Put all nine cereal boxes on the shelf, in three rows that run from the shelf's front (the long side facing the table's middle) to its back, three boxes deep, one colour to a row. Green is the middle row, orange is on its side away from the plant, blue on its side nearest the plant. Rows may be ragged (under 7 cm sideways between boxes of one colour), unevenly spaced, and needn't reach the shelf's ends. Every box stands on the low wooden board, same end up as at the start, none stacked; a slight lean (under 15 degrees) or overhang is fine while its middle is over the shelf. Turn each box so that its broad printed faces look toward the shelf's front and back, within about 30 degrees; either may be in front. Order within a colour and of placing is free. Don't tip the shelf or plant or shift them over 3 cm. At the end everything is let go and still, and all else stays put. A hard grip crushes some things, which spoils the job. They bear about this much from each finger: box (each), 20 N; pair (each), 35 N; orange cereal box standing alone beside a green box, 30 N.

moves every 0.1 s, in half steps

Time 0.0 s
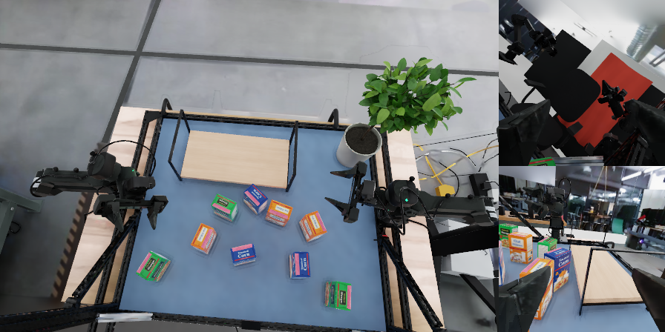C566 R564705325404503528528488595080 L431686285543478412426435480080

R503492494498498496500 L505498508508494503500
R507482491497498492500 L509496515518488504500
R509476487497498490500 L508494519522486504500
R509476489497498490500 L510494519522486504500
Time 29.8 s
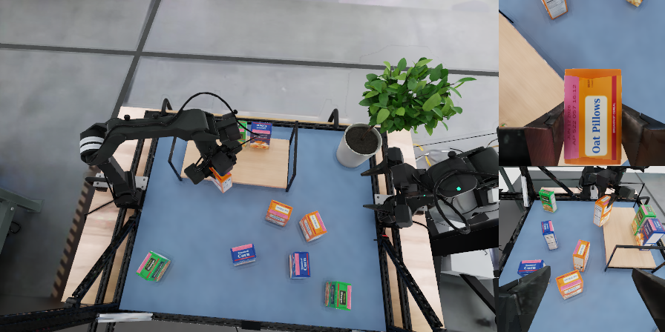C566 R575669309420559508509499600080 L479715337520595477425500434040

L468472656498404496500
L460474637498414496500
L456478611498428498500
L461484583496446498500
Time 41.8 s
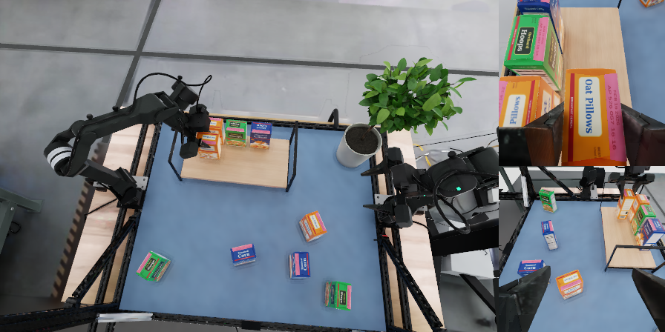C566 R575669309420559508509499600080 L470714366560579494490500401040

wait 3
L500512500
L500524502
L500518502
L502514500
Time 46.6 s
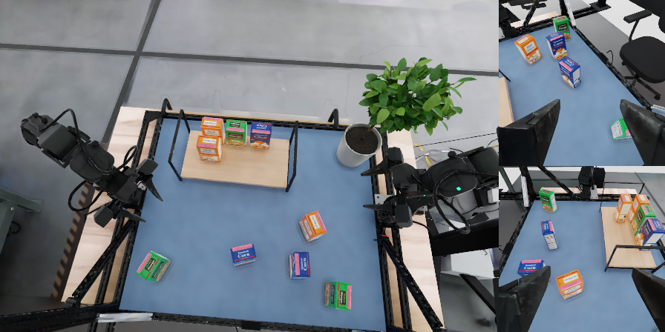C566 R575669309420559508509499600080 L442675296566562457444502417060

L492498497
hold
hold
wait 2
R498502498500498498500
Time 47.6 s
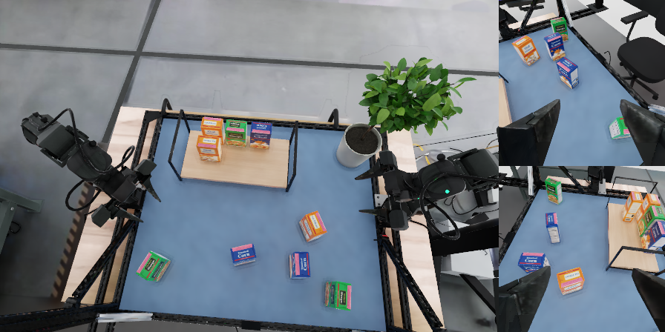C566 R572671307423563505501494600080 L442675295566561456443502418060

R465528461518464481500
R462536455520458478500
R458540450520452478500
R456544448520448478500
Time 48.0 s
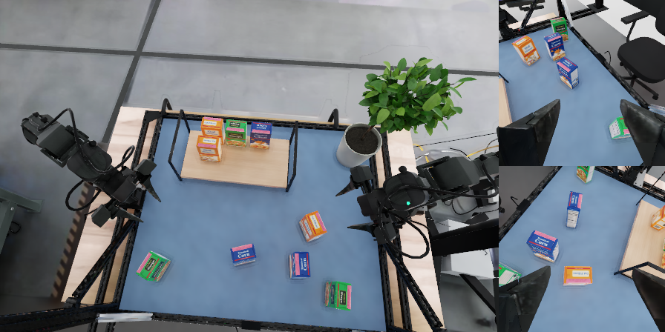C566 R563680297437577492466482592080 L442675295566561456444502417060

R457552446518446475500
R459552444516444477500
R461558444512442479500
R465562445508440481500
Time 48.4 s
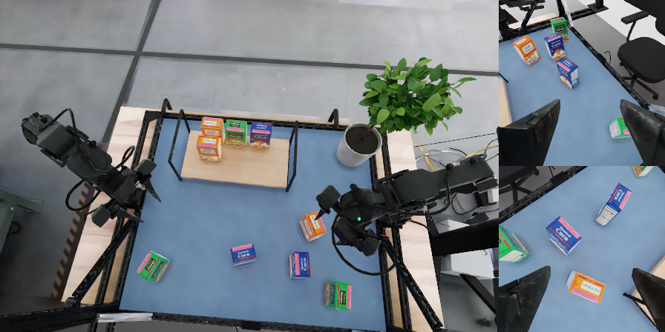C566 R555690287453586480435481573080 L442675295566561456444502417060

R466564447504440480500
R468562449502442482500
R472560451497444486500
R478560458495448490500
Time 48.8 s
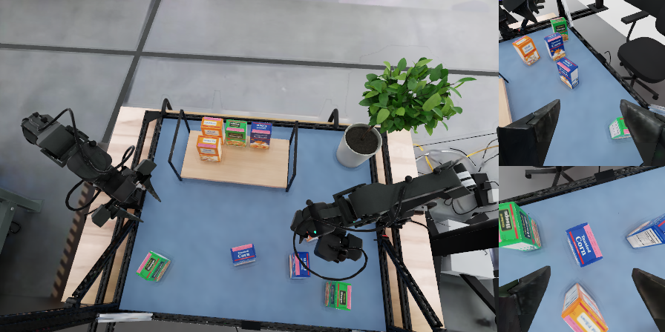C566 R549704276478591465407492537080 L442675295566561456444502417060

R481556460493452491500
R483552464491456491500
R487546469491462493500
R488538475490470495500
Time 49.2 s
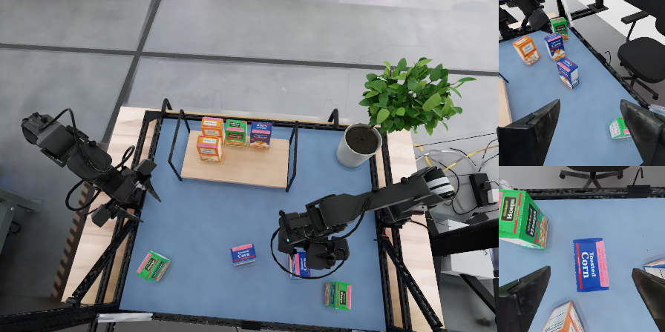C566 R545714270495589455400499510080 L442675295566561456444502417060

R492532481490476497500
R493522483492482499500
R497514492496490500500
R498506498
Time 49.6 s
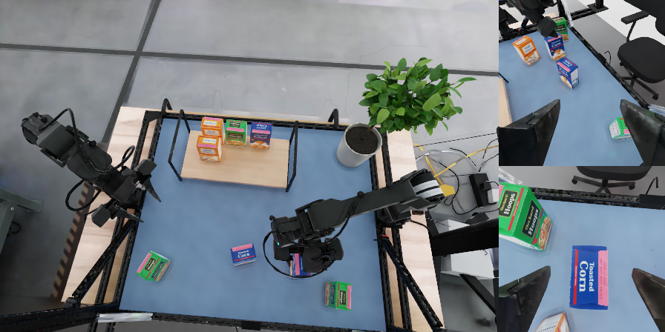C566 R544718267500587451400500500080 L442675295566561456444502417060

hold
hold
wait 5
R502514498498500500494
R504528498498500500494
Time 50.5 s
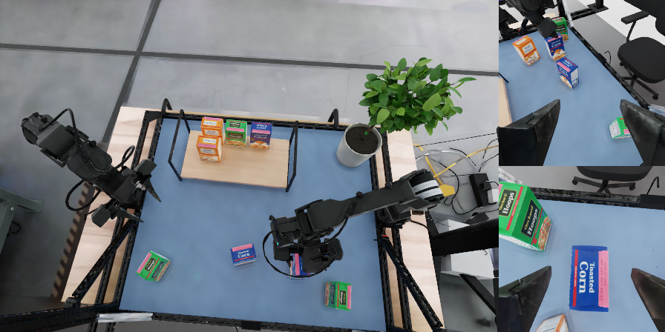C566 R545720267501587450400501499077 L442675295566561456444502417060

R502540500498500500487
R500540500500500500487
R500540500500500500490
R500532500
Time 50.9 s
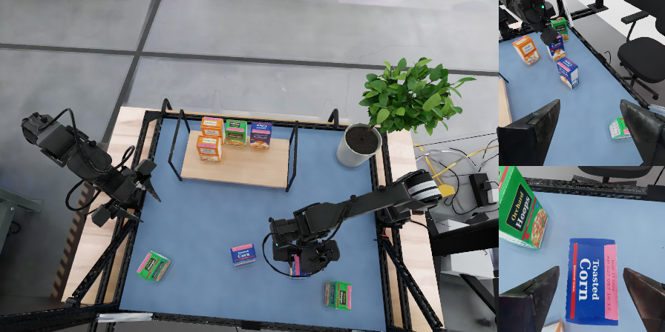C566 R545728267500586450400500499062 L442675295566561456444502417060

R500524500500500500489
R502518500500500498494
R500508498500500500487
R502504500500500500487
